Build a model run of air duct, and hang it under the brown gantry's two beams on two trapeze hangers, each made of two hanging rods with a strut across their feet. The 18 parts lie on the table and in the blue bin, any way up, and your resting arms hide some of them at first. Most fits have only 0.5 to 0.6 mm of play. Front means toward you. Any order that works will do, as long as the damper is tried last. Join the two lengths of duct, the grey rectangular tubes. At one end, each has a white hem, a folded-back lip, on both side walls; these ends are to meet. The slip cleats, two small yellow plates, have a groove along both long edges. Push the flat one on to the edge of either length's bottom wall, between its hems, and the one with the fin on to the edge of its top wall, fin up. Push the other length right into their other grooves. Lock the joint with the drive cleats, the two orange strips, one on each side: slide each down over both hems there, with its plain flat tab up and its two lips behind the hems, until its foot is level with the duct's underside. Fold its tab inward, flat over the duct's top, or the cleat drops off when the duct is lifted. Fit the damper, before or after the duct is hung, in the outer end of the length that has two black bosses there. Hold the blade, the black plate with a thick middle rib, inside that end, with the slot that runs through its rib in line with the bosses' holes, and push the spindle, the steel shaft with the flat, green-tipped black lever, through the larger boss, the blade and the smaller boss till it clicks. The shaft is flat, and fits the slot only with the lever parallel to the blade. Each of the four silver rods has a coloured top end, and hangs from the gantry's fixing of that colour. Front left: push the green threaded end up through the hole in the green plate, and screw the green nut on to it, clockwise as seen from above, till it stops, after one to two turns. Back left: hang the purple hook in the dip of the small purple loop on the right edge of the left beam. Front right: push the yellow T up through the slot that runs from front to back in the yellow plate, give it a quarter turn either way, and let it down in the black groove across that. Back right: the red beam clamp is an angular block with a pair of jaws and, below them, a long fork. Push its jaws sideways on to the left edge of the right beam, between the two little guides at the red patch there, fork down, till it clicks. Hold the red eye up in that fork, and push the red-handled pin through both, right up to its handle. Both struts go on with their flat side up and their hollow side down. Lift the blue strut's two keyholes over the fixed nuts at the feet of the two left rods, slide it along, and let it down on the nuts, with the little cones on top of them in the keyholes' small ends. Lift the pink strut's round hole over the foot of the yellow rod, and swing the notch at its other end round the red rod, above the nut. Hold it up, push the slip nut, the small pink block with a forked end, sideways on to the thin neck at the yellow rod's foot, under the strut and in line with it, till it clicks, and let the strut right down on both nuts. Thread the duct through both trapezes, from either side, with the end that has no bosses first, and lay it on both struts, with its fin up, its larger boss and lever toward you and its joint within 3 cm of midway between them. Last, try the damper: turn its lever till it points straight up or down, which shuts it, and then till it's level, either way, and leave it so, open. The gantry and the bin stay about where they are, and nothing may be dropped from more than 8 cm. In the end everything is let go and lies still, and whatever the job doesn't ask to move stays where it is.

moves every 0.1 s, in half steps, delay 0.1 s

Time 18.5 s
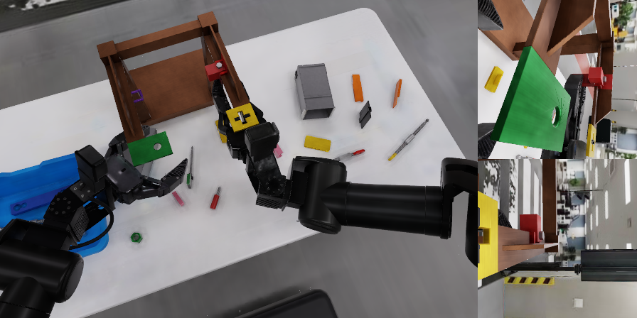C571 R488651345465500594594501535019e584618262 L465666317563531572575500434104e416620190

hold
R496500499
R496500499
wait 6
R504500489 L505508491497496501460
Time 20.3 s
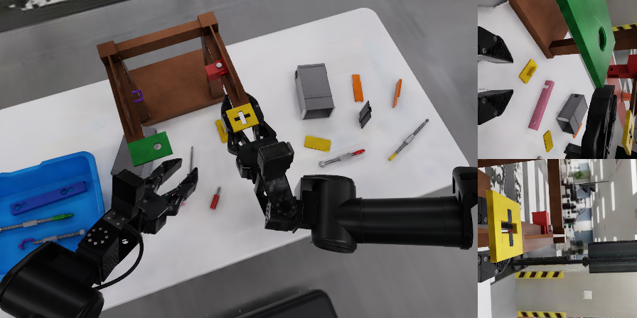C571 R494653334469506595595506531026e591618260 L471676304544550574586499449034e413620179

R530514493479514512500 L528536442480484508500
R525512494482512509500 L528530448485488508500
R529512495480512510500 L529530451485488508500
R533514494475514513500e520506483 L529538444480484510500
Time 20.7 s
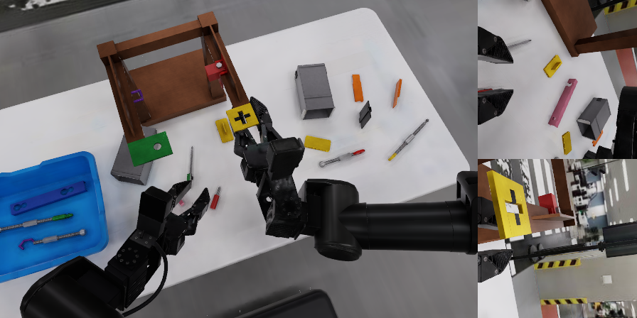C571 R500656333476518596597516521026e594618258 L475683294532561572592499460033e416622176

R525508494482512509500e514508483 L527526456485488506500e532526485
R530512493480514510500 L520516471491492503500e526520485
R538520493472518514500 L508516475492492504500
R540518492472518516500 L508508484
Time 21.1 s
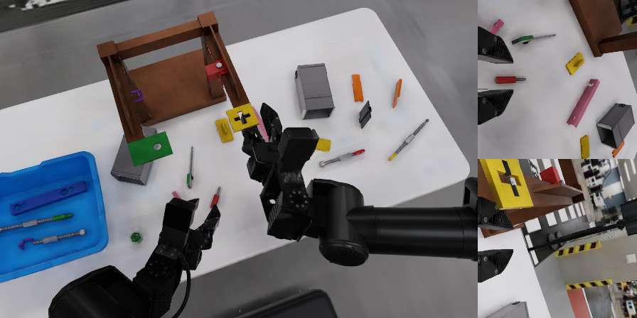C571 R506659332484532593596525507026e597619256 L479688286523570568595500468033e421626174

R539516492472518514500 L503504490
R542516493472518514500
R540514494472518516500
R542518493470520515500e518502485
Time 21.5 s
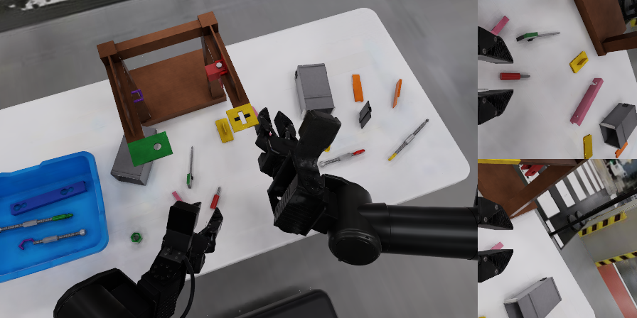C571 R514664330492551586593535488026e600618255 L480689285522570568595500468033e422626174

R540516492472520514500e518502485
R542518493472520514500
R540516494472520516500
R542514495472520516500
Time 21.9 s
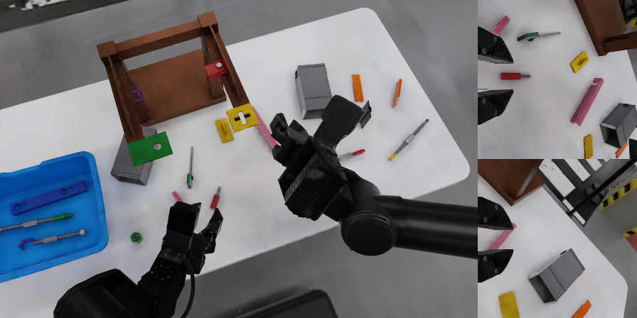C571 R523669328497568573586539467026e604617253 L480689284522570567595500469033e422626173

R542514493472518514500
R542516493472518514500
R542516495472520514500
R542516495472520514500
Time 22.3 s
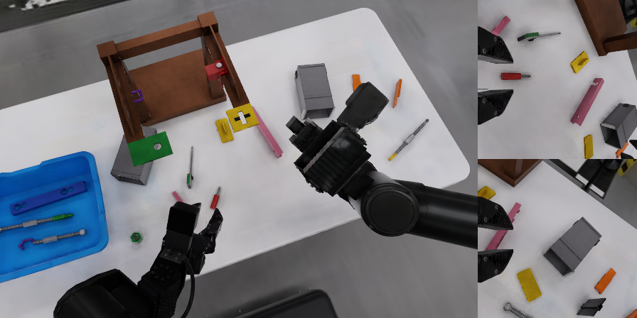C571 R531673326498582557576539447026e608615252 L480689284522570567595500469033e422626173

R542514495470520513500
R543516497470520513500
R545516498473520512500
R546518496473520512500
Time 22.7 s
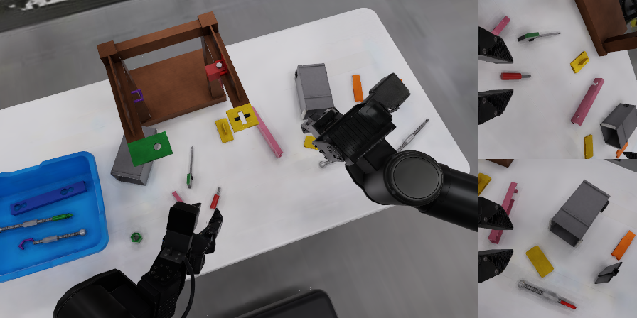C571 R538677324495593537563532429026e612613252 L480689284522570567595500469033e422626173

R544518495472520514500
R545516498472520514500e522478505
R545518498473520512500e519476506
R546516500473518510500
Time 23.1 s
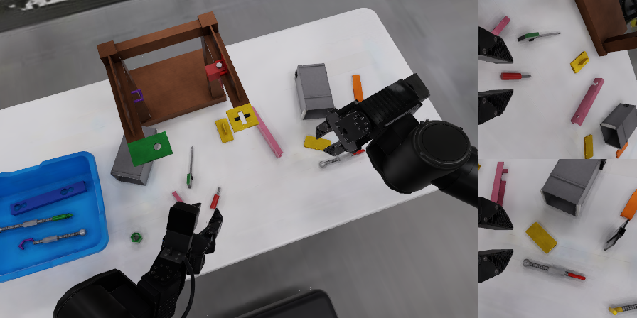C571 R546681322489598517549520416026e615610252 L480689284522570567595500469033e422626173

R540514499475516511500
R531508502483512507500
R523510499485510506500
R520510496487510506500
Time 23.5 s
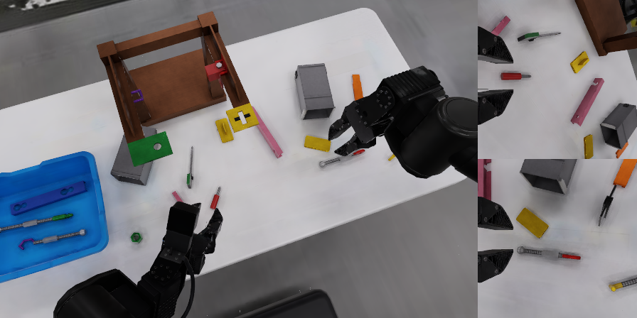C571 R553684321483598503540510409026e617608253 L480689284522570567595500469033e422626173

R520508498488510504500e508486507
R518506497488506504500e506486508
R519504500491506503500
R515506499491506503500
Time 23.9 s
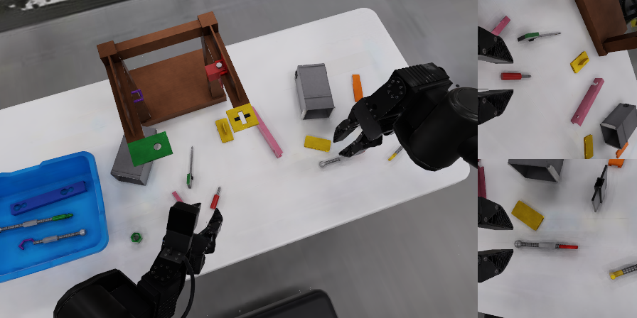C571 R556685320478598495534503406026e617606253 L480689284522570567595500469033e422626173

R516506497491506503500
R511504499494506504500
R506502500
R503502499
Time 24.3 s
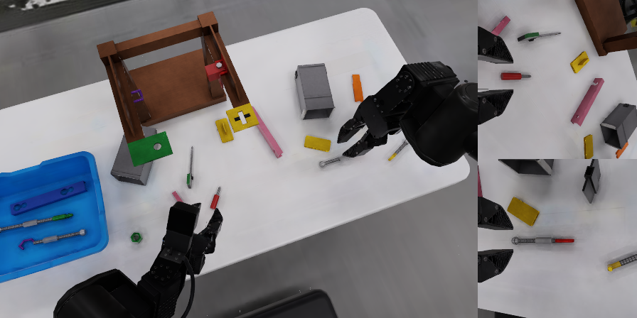C571 R558686320476597492531499405026e617606253 L480689284522570567595500469033e422626173

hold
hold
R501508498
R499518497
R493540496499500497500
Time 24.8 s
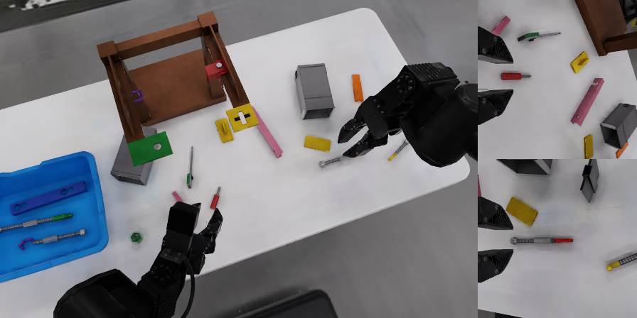C571 R558687320475597492530500405026e617607253 L480689284522570567595500469033e422626173

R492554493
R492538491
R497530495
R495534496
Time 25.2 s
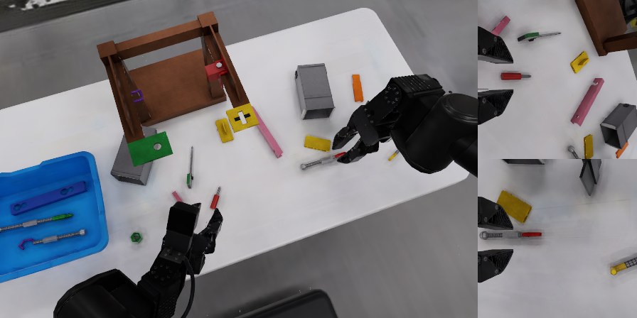C571 R557695320476597492530499405026e614609253 L480689284522570567595500469033e422626173

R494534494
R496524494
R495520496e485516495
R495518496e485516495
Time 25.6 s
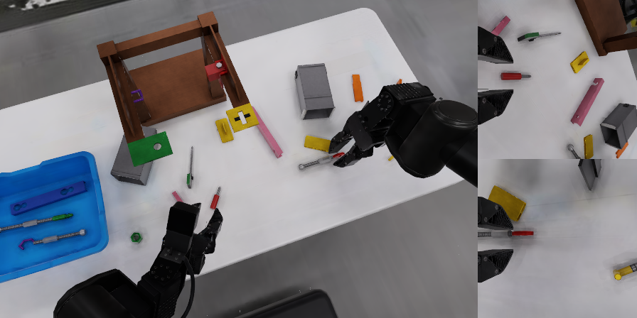C571 R556701319477597492530499405026e612612253 L480689284522570567595500469033e422626173

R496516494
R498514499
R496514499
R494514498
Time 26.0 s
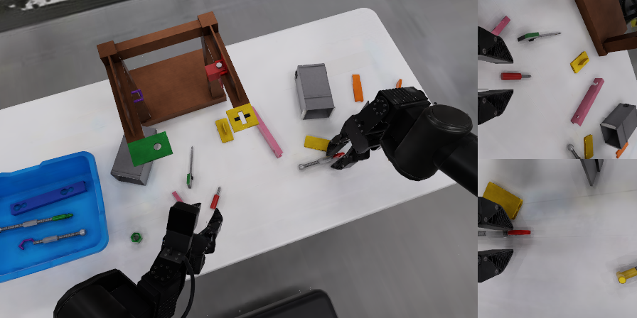C571 R555704319476597491530499405026e610614252 L480689284522570567595500469033e422626173

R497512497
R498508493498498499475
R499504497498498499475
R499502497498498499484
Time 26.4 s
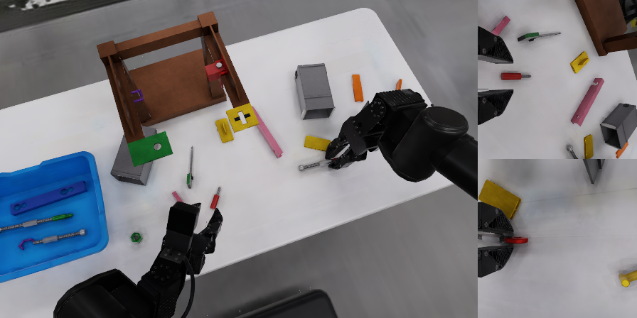C571 R555705319476597491531499405015e609614253 L480689284522570567595500469033e422626173

R499502497500500500488
R499502497500500500488
R501502498500500500488
hold
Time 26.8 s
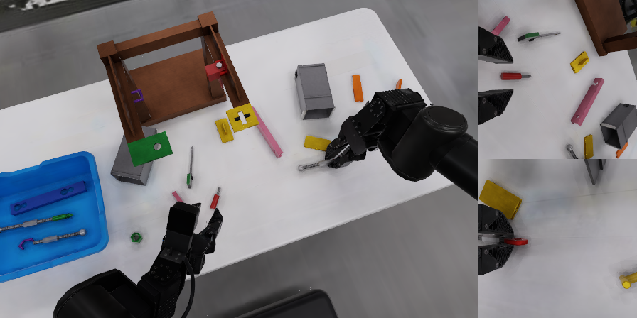C571 R555705319476597491531498405014e609614253 L480689284522570567595500469033e422626173

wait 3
R501500498500500500516
R501500498500500500516
R501500498500500500513
R499498502500500500505
hold
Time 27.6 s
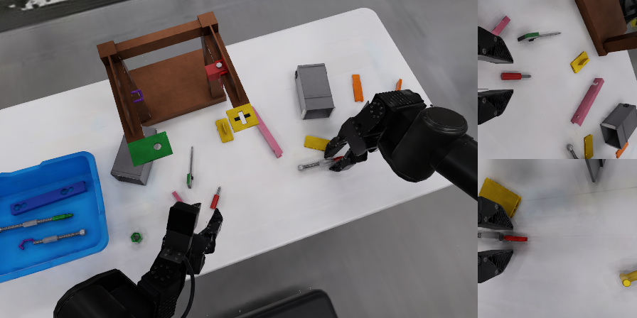C571 R555706318477597491531498405027e609614253 L480689284522570567595500469033e422626173

hold
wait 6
R502492501
R504482501
R509462505
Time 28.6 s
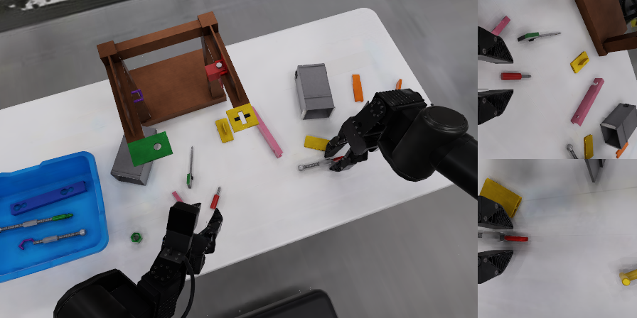C571 R555705318477597490531498405028e609614253 L480689284522570567595500469033e422626173

R513446506503500499500
R506444506508500488500
R497448501513500481500
R485454493513496479500
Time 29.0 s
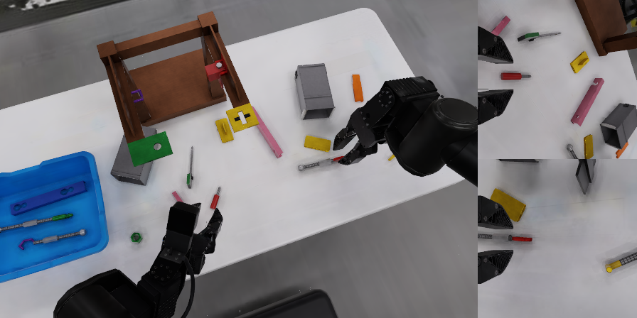C571 R558695319483598494529499404028e613611253 L480689284522570567595500469033e422626173

R487458494514498475500
R487468494511498480500
R485480493508496490500e499480523
R494492498504498495500e505480518
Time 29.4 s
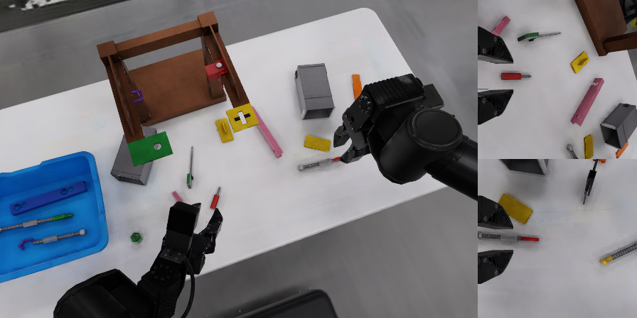C571 R556688318498600502530502405028e612610255 L480689284522570567595500469033e422626173

R499494502
hold
hold
hold
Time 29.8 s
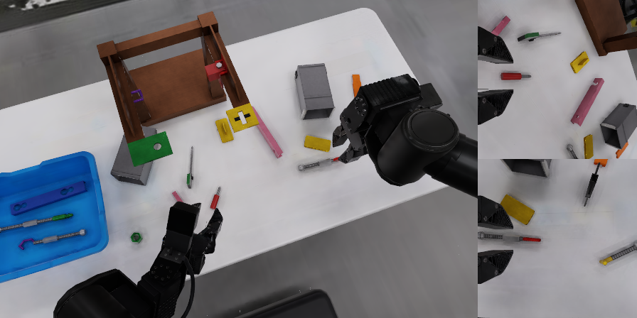C571 R556687318500600503531503405028e612608257 L480689284522570567595500469033e422626173

hold
R490510499500502500500
R478520497498504499500
R459534491496506501500
R450542492496508499500e451516520
R453544491496508499500e450510524
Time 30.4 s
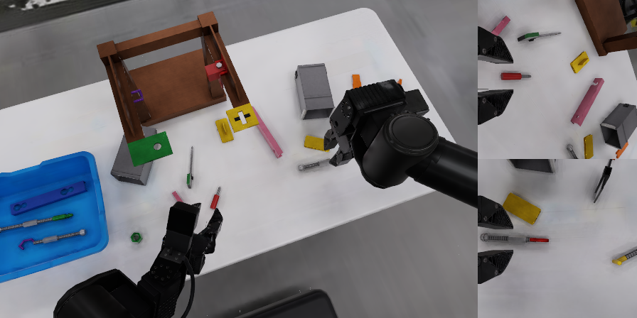C571 R550692317500600501527501404028e607611258 L480689284522570567595500469033e422626173

R475522498
R484520499498502499500
R482528498498504499500
R478530495
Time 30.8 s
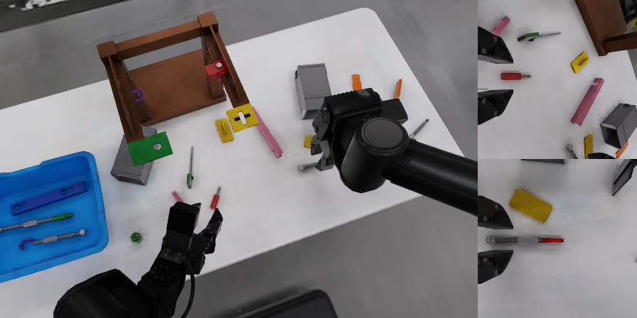C571 R544698316500600499524499403028e600613261 L480689284522570567595500469033e422626173

R490518499e486496512
R497516501e494490513
R503516503
R502516501
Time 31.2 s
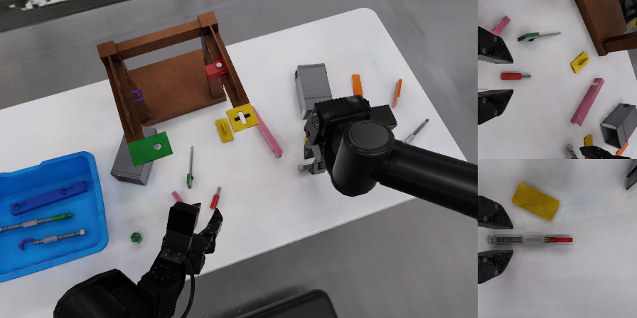C571 R542702316500600499523499403028e597613262 L480689284522570567595500469033e422626173

R498514499
R499516497
R501516496
R499516497
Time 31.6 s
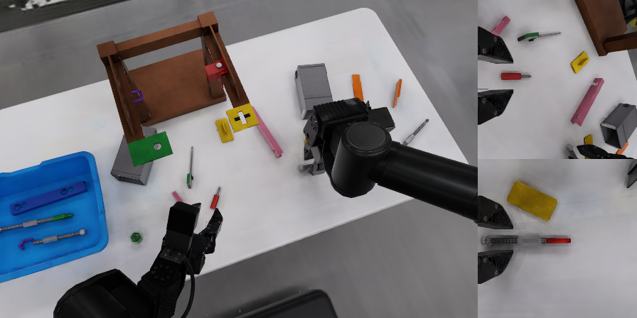C571 R542705316501600499523499403028e596614262 L480689284522570567595500469033e422626173

R499510497498502499473
R499504497498500499473
R500502500500500500483e503494505
R500500500499500502494
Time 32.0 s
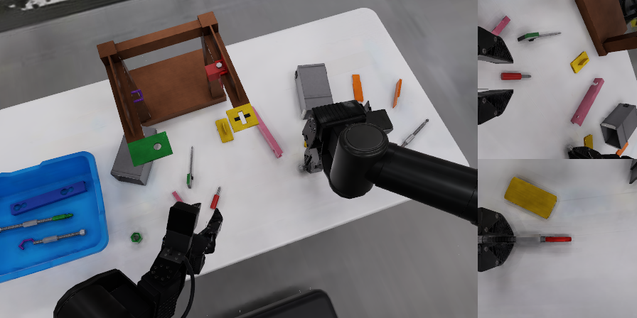C571 R542706316501600498522498403008e596614261 L480689284522570567595500469033e422626173

R501500498500500500494
R501500498500500500494
hold
hold
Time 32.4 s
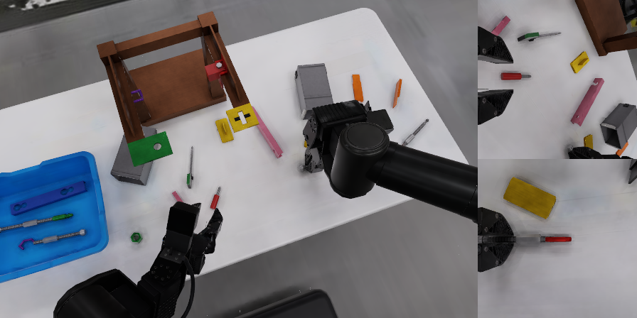C571 R542707316501600499522498403008e596614262 L480689284522570567595500469033e422626173

hold
hold
hold
hold
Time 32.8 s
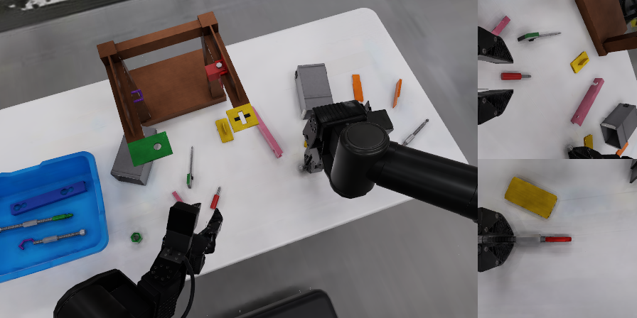C571 R542706316500600498522498403008e596613262 L480689284522570567595500469033e422627174

R500490500 L503508505
R500478500 L503514509
R501456504503498499494 L508530521
R502442507505498497494 L511542531500498500500
R496454511515490494494 L511548531
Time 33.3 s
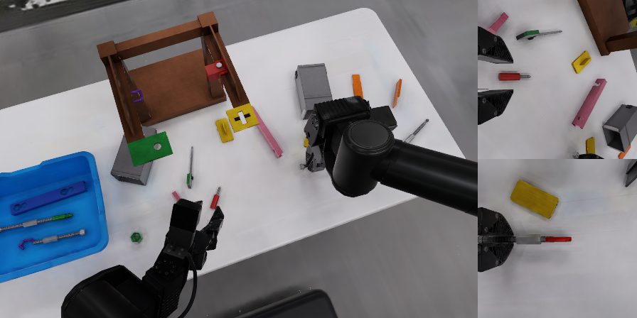C571 R542701315501600499523498403008e598612263 L480694287522571567595500469033e424628176

R494472513522482490494 L511544531
R492486506523478487494 L508534528
R493490508526476485494e498486514 L507524523
R491492508526476485494e495486515 L506516521
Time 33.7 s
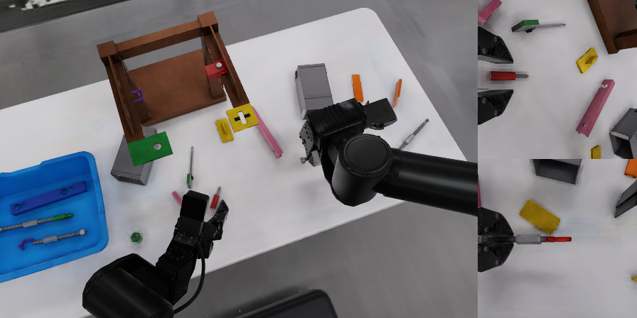C571 R541695318508599515536511407008e599610264 L482702292521571567595500470033e429631180

R494492511526476483494 L505512516
R491494510526476485494 L503506509
R489494507526476485494 L503500505
R491492508526476485494 L503498505
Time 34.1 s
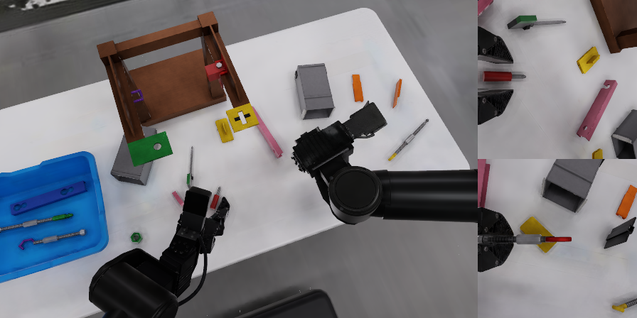C571 R539693321514592536553524419008e598608266 L483705294521571567595500470033e431631182

R492494506524476485494 L503498505
R491494508524476485494 L501498503502500501467
R491494508526476485494 L501496503502500501467
R495494509526476483494 L502498501500500500478
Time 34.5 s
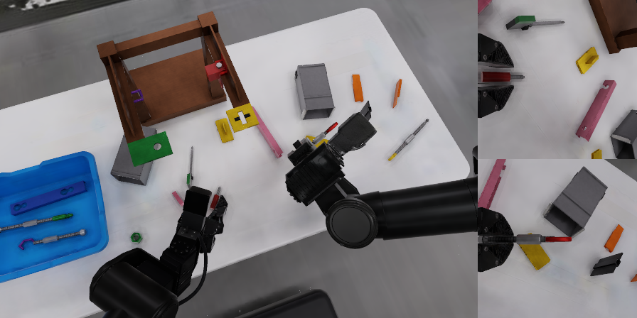C571 R537691323515582556570531436008e597609266 L483704295521571568595500470017e431631183

R495496509526478483494 L500500500500500500489
R489494513526478485494 L500500500500500500489
R486494512526476485494 L500500500500500500489
R478490516526476485494
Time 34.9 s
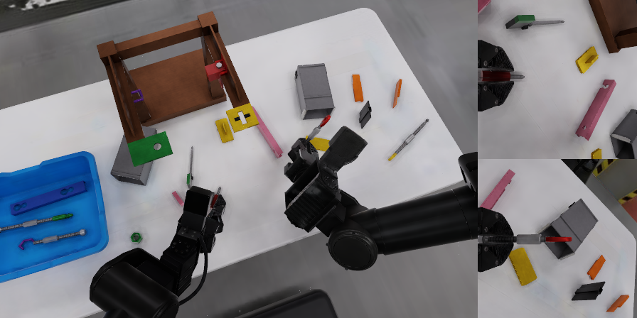C571 R535690325512567573583534455008e594610266 L483704295521571567595500470012e431631183

R473492518526478483494
R463488522526478483494
R459490522526476485494
R451486528528476486494
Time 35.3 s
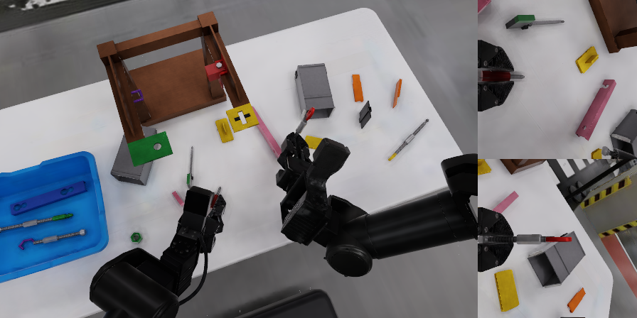C571 R528688328504551586593530477008e589612266 L483704295521571567595500470012e431631183

R448486529528478484494
R439484531526478485494
R437484532526478485494
R462488521518486491494
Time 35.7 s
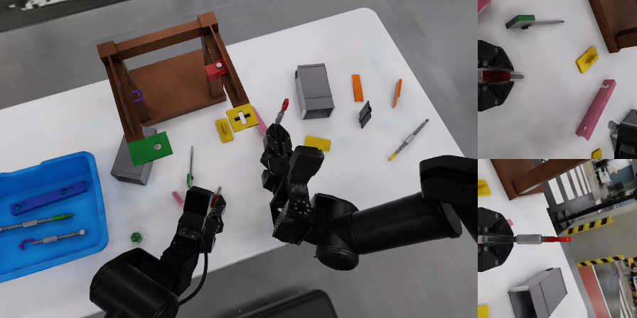C571 R516685334493534594597522499008e581615265 L483704295521571567595500470012e431631183

R462490519518486491494
R445486526523480487494
R458490518516486490494
R464490520516488490494
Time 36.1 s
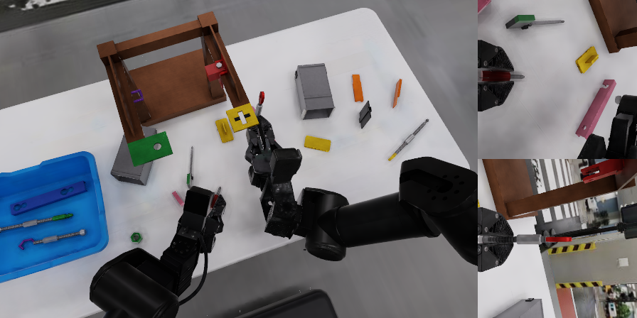C571 R506683338484522596598514513008e574617264 L483704295521571567595500470012e431631183

R453488522520484490494
R458488518517486493494e475518481
R472492516513490492494e485516482
R477494518513492494494
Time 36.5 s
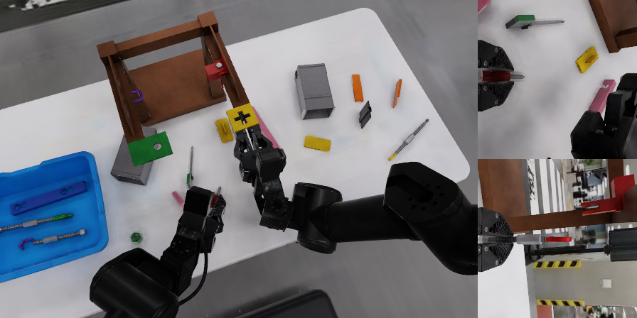C571 R497681341474512596597506525008e568619262 L483704295521571567595500470012e431631183

R474492515512492496494
R482494511509494497494
R485492508507496498494
R489492507505496497494
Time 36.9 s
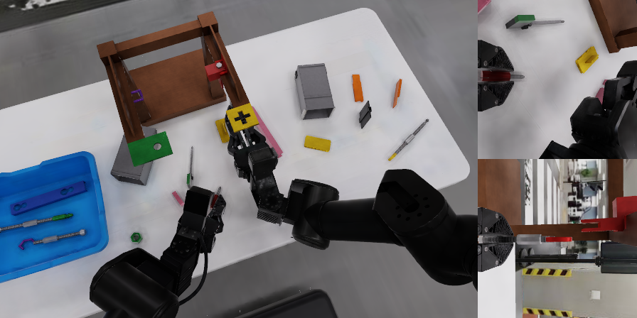C571 R493680344469506595595500531008e564621259 L483704295521571567595500470012e431631183

R487492506505496497494
R487494508507496498494
R485494508507494498494
R494496506
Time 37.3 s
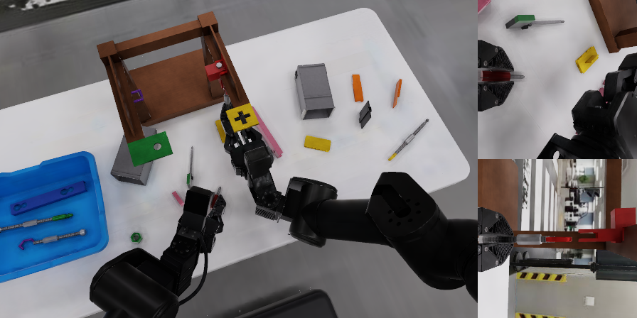C571 R490679345466504594594497534008e562622257 L483704295521571567595500470012e431631183

R498494506
R497496501
hold
hold
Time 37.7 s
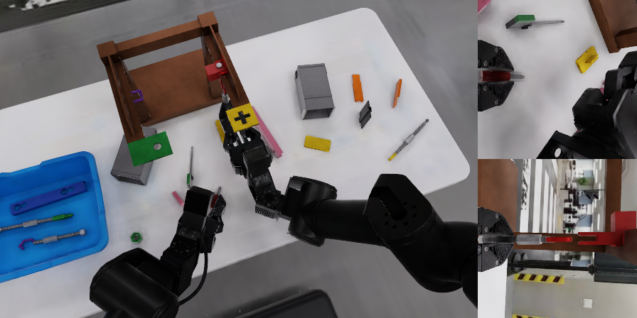C571 R489679345465503594594496535008e560623257 L483704295521571567595500470012e430631183

hold
L500488500
L499476497
L496454499503502503490
L494440500504502506490
L498444514515508513490
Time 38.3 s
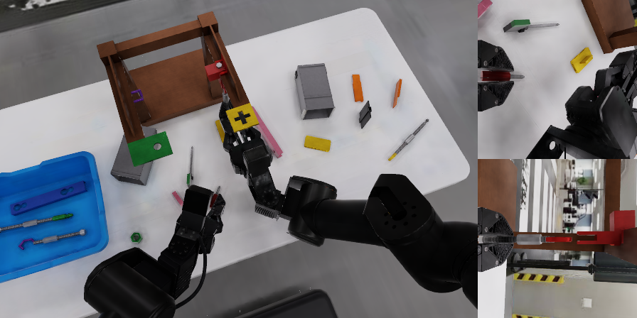C571 R489679346465503594594497535008e560623256 L483698294521571568595502469012e429630182

L497454528523512520490
L500466527522514522490
L498468531524516525490
L498468533524516525490
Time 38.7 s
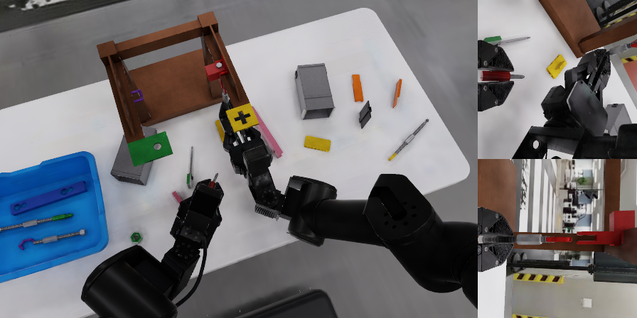C571 R489679346465503594594497535008e560623256 L482689300517562577591521463012e425628184

L500470532524516525490
L498470531524514525490
L499472529522514524490
L496472530524516525490
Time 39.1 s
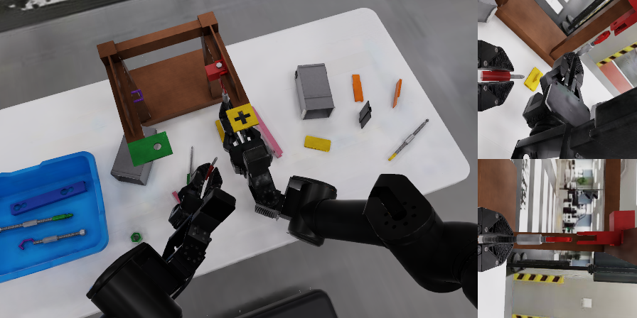C571 R489679346465503594594497535008e560623256 L481682307515550585580544460012e423626188

L496472532524516525490
L496474532524514525490
L498470533524514525490
L494472532523514526490
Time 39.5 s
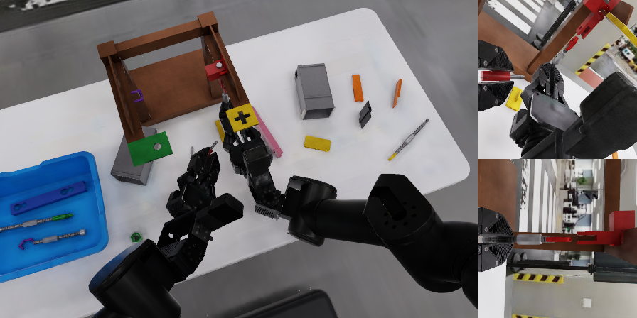C571 R489679346465503594594497535008e560623256 L481675314517537591566565462012e421623192

L493470534523514526490
L494472532524514525490
L494472532524514525490e497492516
L491474533523514526490
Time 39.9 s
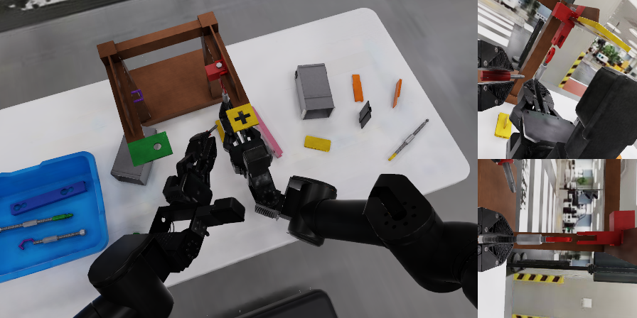C571 R489679346465503594594497535008e560623256 L480668321521523595549582469012e419621196

L495472534524514525490
L495470534524514525490
L493470534524514525490
L493470534525514525490
